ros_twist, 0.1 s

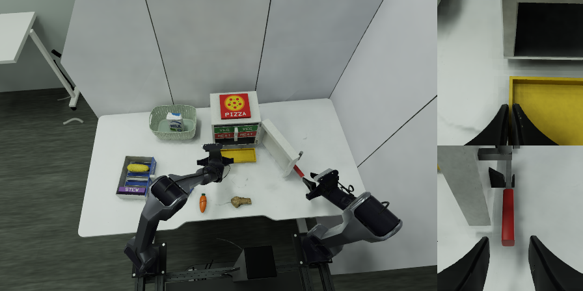R 244 -332 93, 74 39 -55, 47 -88 0, 34. L 397 34 27, 64 -1 -76, -2 -100 0, 3. Camera -99 32 1038, 48 -1 -88, -7 -100 -2

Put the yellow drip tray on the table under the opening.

right_twist: {linear: {x: 0.000, y: 0.000, z: 0.000}, angular: {x: 0.00, y: 0.00, z: 0.00}}
right_gripper: {position: 0.033}
left_twist: {linear: {x: 0.024, y: -0.002, z: -0.027}, angular: {x: -0.02, y: 0.02, z: 0.01}}
left_gripper: {position: 0.000}
